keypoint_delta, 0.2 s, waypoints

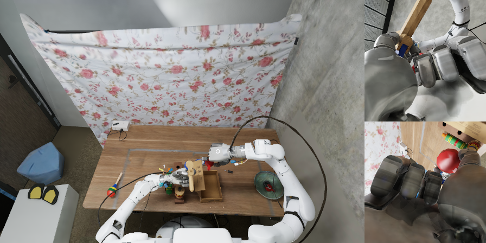R 153 896 521, -12 93 35, 89 25 -37, 44, tips -61 -136 235, -59 -192 236, -29 -144 135, -8 -146 131, 11 -151 124. L 43 914 458, 30 -75 -59, 95 29 13, 20, tips -65 151 222, -66 180 222, -32 151 125, -12 153 123, 9 160 116. Camera 1332, 0 75 67, 100 0 0

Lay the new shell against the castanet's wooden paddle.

R475479492525506487449486524t500500500i500500500m500500500r500500500 L500500500481495497518506502t500500500i500500500m500500500
